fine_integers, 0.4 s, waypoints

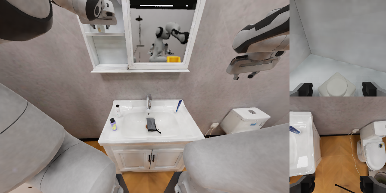R 366 -558 429, 9 -17 -98, -9 -98 16, 60. L 634 290 675, 77 27 -57, 33 -94 1, 67. Camera -98 25 612, 83 -3 -55, -3 -100 0
36579,-55798,42929,29695,-1201,1479,5966,63416,29048,67547,-26214,-4549,-13633,6657

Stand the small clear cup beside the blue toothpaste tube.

36587,-55796,42934,29734,-1207,1450,5970,63389,29037,67534,-26182,-4555,-13660,5178
